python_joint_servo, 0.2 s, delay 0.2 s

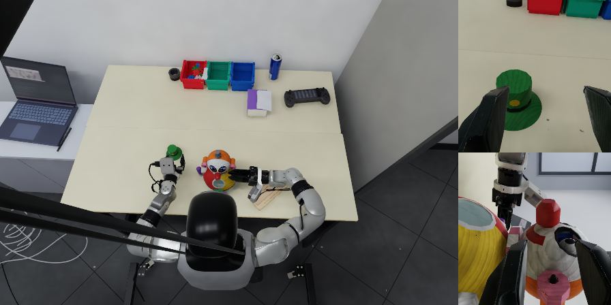R joints -54 -60 55 16 -42 -61 -31, 262 -32 176, 5 100 -1, 0 1 100, 35. L joints -16 43 -22 -6 -51 5 25, 382 201 85, 98 -2 -20, -1 -100 6, 55. Camera -110 -47 1058, 47 3 -88, 2 -100 -2
right.servo_j([-0.945, -1.041, 0.964, 0.285, -0.731, -1.069, -0.549])
right.gripper.move(0.035)
left.servo_j([-0.280, 0.748, -0.390, -0.103, -0.891, 0.090, 0.437])
left.gripper.move(0.055)

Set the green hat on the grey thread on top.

left.servo_j([-0.323, 0.689, -0.411, 0.027, -0.846, 0.084, 0.471])
left.gripper.move(0.056)
